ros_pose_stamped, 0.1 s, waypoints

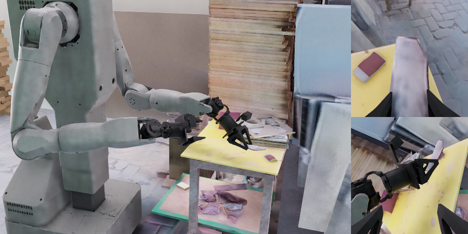R 572 -103 734, 71 68 -16, 31 -52 -79, 64. L 739 12 640, 74 -26 -62, -33 -95 1, 38. Base. Camera 902 -1496 1307, -28 90 -34, 96 30 0
right_pose: {position: {x: 0.5719, y: -0.1027, z: 0.7336}, orientation: {x: -0.760, y: 0.066, z: -0.427, w: 0.485}}
right_gripper: {position: 0.0638}
left_pose: {position: {x: 0.7389, y: 0.0120, z: 0.6396}, orientation: {x: 0.888, y: -0.147, z: 0.429, w: 0.075}}
left_gripper: {position: 0.0376}
base: {forward: 0.0000, left: 0.0000, turn_left: 0.000}

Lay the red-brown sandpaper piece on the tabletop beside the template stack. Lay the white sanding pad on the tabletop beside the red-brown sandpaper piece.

right_pose: {position: {x: 0.5379, y: -0.1059, z: 0.7452}, orientation: {x: -0.709, y: 0.111, z: -0.406, w: 0.565}}
left_pose: {position: {x: 0.7366, y: 0.0199, z: 0.6314}, orientation: {x: 0.891, y: -0.149, z: 0.424, w: 0.070}}
left_gripper: {position: 0.0268}
base: {forward: 0.0000, left: 0.0001, turn_left: 0.001}
